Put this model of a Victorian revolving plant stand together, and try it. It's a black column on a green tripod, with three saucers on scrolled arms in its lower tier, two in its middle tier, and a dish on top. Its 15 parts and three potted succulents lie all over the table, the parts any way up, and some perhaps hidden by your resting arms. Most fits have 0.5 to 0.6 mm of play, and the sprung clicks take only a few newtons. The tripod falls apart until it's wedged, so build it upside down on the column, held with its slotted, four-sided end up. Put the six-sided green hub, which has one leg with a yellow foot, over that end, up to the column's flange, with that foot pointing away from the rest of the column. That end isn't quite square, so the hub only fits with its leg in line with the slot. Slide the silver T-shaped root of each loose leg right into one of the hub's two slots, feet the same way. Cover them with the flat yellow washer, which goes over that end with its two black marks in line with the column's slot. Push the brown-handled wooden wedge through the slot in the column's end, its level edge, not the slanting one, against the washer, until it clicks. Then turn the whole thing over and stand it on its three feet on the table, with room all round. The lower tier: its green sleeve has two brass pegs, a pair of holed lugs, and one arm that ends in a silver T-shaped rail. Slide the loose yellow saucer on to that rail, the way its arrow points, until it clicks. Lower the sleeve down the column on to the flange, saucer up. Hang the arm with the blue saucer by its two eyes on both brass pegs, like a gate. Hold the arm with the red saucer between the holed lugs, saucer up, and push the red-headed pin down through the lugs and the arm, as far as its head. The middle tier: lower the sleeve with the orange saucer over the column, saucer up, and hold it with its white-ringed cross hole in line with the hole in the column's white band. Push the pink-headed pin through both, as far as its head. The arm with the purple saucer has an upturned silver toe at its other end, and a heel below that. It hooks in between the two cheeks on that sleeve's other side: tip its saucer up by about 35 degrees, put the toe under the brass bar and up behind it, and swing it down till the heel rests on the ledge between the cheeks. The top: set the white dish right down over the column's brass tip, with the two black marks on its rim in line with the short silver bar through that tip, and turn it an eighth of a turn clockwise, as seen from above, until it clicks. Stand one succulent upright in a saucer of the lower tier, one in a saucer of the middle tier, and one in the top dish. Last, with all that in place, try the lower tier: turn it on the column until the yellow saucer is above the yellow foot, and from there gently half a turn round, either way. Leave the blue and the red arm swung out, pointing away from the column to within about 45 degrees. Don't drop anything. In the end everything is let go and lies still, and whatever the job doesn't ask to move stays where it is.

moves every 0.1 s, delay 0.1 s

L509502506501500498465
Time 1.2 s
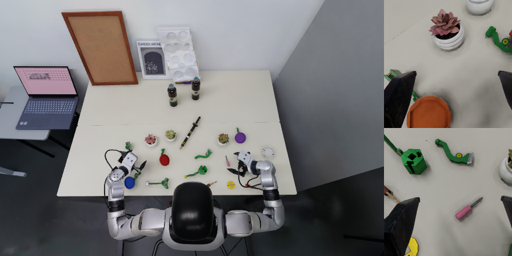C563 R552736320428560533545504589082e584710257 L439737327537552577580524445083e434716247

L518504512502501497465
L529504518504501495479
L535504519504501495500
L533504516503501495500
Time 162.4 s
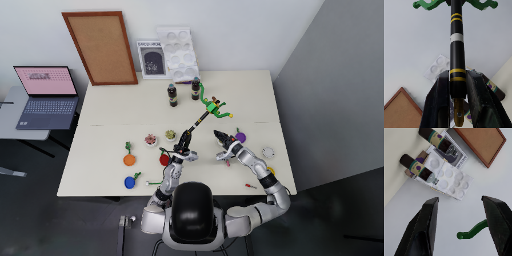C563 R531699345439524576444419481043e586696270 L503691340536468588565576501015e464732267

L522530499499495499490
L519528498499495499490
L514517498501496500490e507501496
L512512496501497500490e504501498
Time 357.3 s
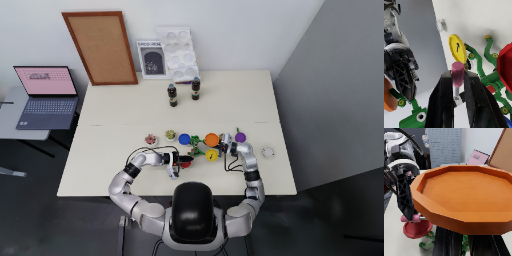C563 R516706334402502521521501598006e571715278 L505721317591541510458589518010e433698280

R499511500
R499512499
R500511499
R500511499
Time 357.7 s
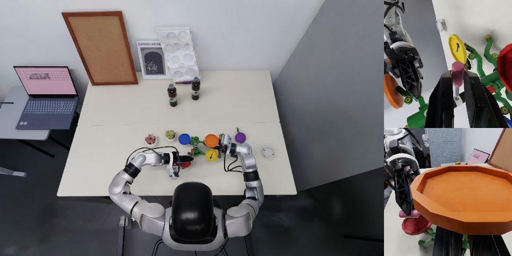C563 R516709334402502521521501598006e570716277 L505721317591541510458589518010e433698280

R499511499
R499512499
R499512499
R499512499
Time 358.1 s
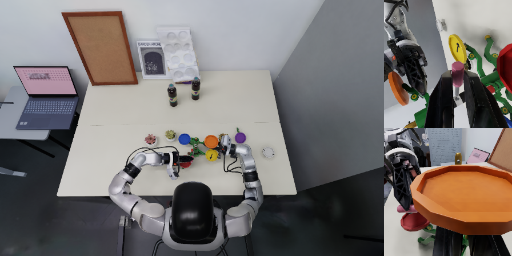C563 R516711334402502521521500598006e570717277 L505721317591541510458589518010e433698280

R500511499
R500511499
R500512499
R499512499
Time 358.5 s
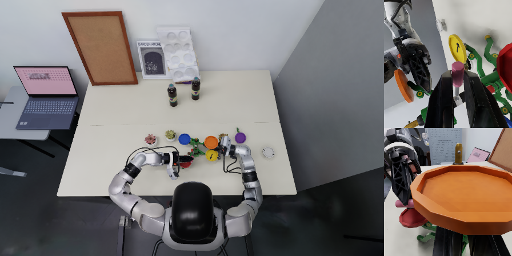C563 R517713334402502521521500598006e569718276 L505721317591541510458589518010e433698280

R499512499
R499512499
R499512499
R500510499
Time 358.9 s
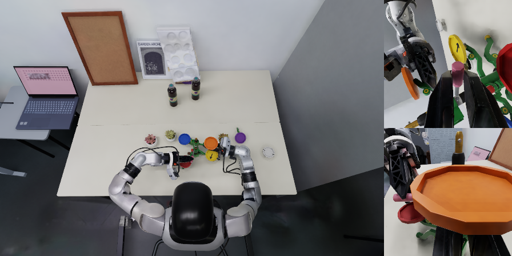C563 R517716334402502521521500598006e569719276 L505721317591541510458589518010e433698280

R500509499
R499508499
R499506499
R499505499
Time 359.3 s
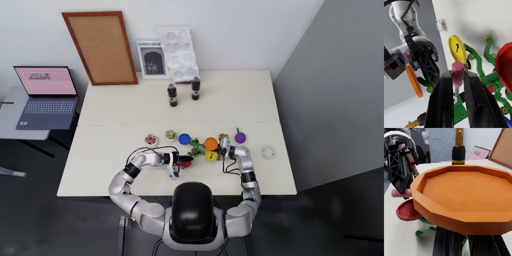C563 R517718334402502521521500598006e568719276 L505721317591541510458589518010e433698280

R499505498
R499504498
R499504499
R499503499
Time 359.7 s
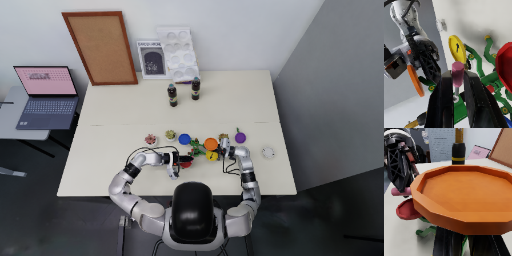C563 R517718334402502521521501598006e568719276 L505721317591541510458589518010e433698280

R499502499
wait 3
L501500502499499500490
R500501500501499500495 L503500503498498500490
L504501504497498501490
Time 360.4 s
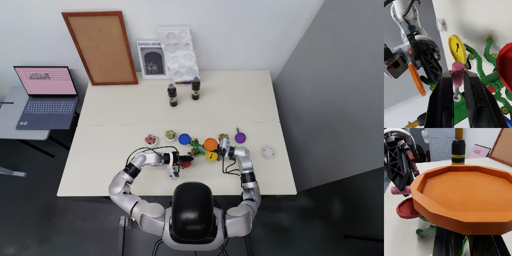C563 R516719334402502521521501598006e568719276 L505721317591541510458589518010e433698280

L504501505497498501490
L503500505
L501501507
L500500506
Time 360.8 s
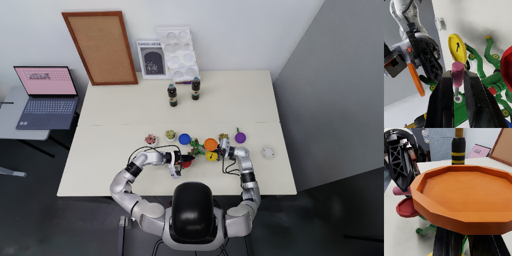C563 R517720334402502521521501598006e568719276 L507721319590542511457589515010e434698281

L500500504
L500500503
L500500503
L500500503
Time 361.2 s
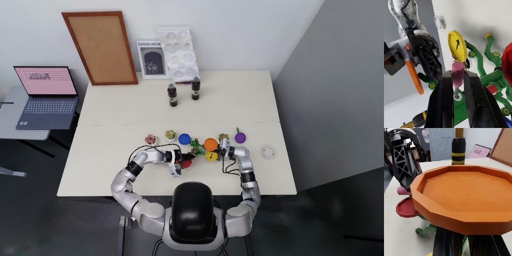C563 R517719334402502520520501598006e568719276 L507721320590542511457589514010e435698282

L500500503
L500500503
L500500503
L500500504
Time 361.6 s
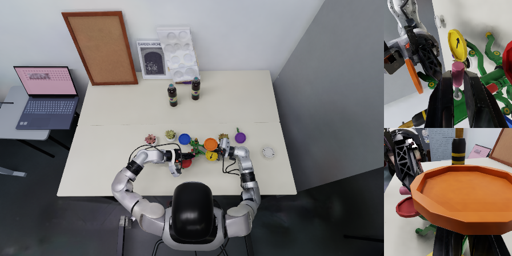C563 R517719334402502520520501598006e568719276 L507721321590542511457589514010e435698283

L501500505
L501501505
L500500506
L500500507
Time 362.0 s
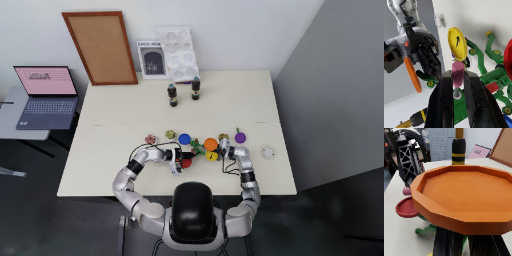C563 R517719334402502520520500598006e568719276 L507721322590542511457589513010e436698284

L501500509
L501500509
L501500509
L501500509
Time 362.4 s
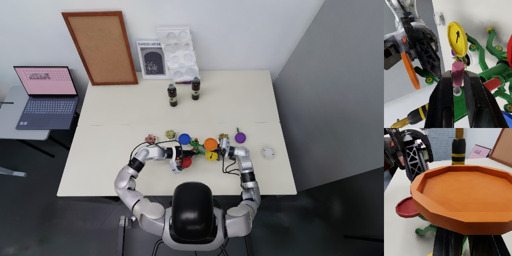C563 R517719334402502520520500598006e568719276 L508721324590542511457589513010e438698286

L501500508
L501500507
L501500507
L501500507
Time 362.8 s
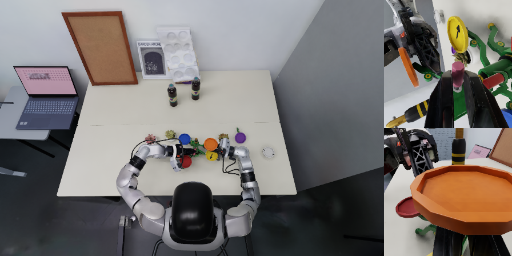C563 R517719334402502520520500598006e568719276 L508721326590542511457589513010e439698287

L501500506
L500500505
L500500503
L500500502
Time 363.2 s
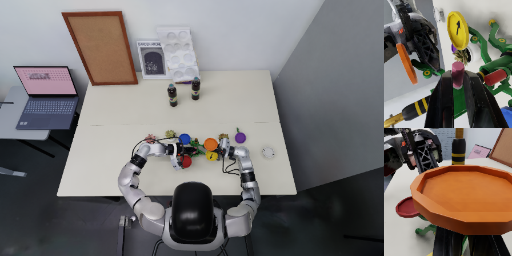C563 R517719334402502520520500598006e568719276 L508721328590542511457589513010e441698288

hold
hold
hold
hold
hold
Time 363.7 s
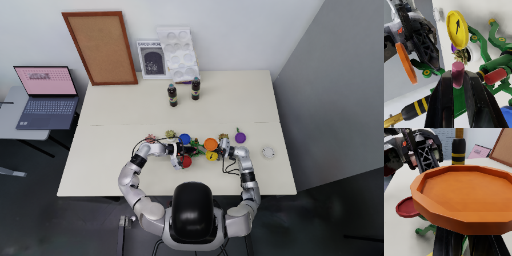C563 R517719334402502520520500598006e568719276 L508721328590542511456589514010e441698289

hold
R500500499500500500526 L500500501500500500526
R500500500500500500526 L500500501500500500526
R500500500500500500518 L500500500500500500519
hold
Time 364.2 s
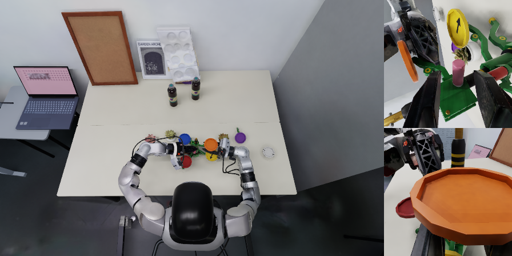C563 R516719334402502520520500598030e568719276 L509721329590542511456589514034e441698289

hold
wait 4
R512500497 L490496499
R525500495 L482492497
R529502501498504501540 L476489496498499499500
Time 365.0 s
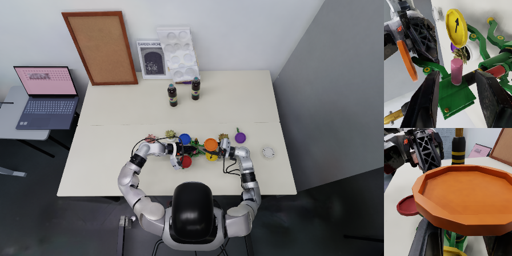C563 R519720333402503520520501598030e568719275 L507721328589544511455588514034e440697288

R526502508497508502540 L478486497497498497500
R520506516494514503529 L479489500493493497500
R518508521493519502510 L480493501490490497500
R516509523491522502500 L481496502488487498500
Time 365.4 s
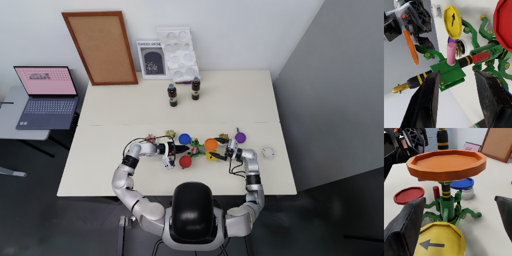C563 R527722336405503531531506595071e571719273 L498718328589544514455589508034e436694285

R514508522491521502500 L482498501487487498500
R515507522491521503500 L488498501491491498500
R517508521492521503500 L496498500495496498500
R518508520491522503500
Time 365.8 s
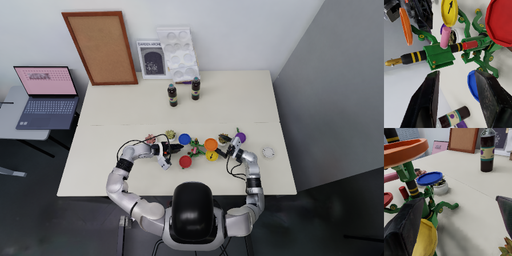C563 R534726344418506557557518580072e571721269 L493717329587545520455589492034e433692281

R518508519491522502500
R519508517491521502500
R520509516491521502500
R520509515491521502500
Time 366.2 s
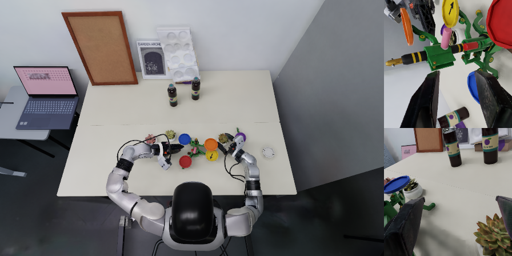C563 R539729349433511574573526563072e570722268 L493717329587545520456589491034e433692281

R520509514491521502500
R520509512490521502500
R521509510490521502500
R520509508490521502500
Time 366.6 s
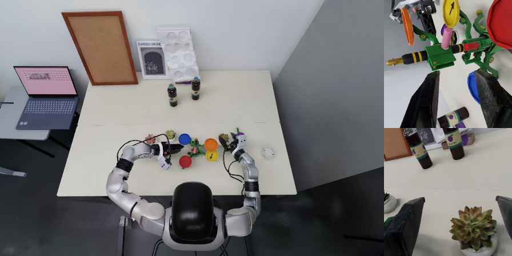C563 R547733355457521588587535535072e567724267 L493717329587545520456589491034e433692281

R521509507490521502500
R522509505490521501500
R521508503490520501500
R521507502490520501500
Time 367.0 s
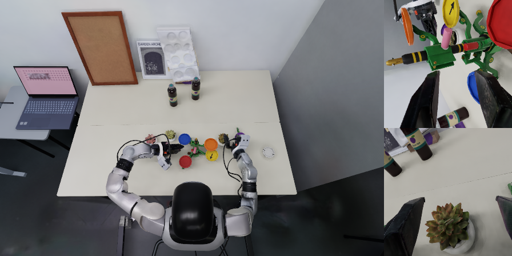C563 R554737356478530593592539509072e565726267 L493717329587545520456589491034e433692281

R521507501490520501500
R522509498490520501500
R520512495489519502500
R513508496493512501500
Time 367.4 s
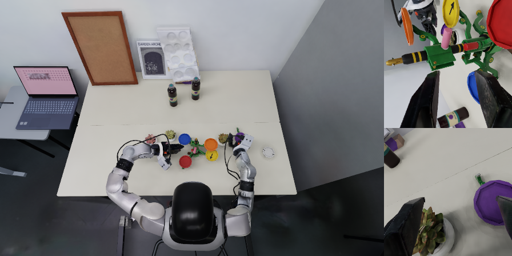C563 R562740356500542591590540481072e561727269 L493717329587545520456589491034e433692281

R509508496494510501500
R508510496493510500500
R507511496492511501500
R503507497495506500500
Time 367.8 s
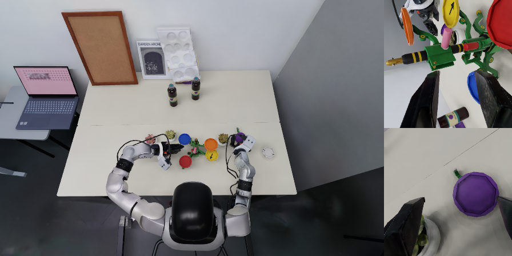C563 R567744354515551585584539462072e558728270 L493717329587545520456589491034e433692281

R501507497496505500500
R500507497496504500500
R500508497495505500500
R500506497495505500500e489501504
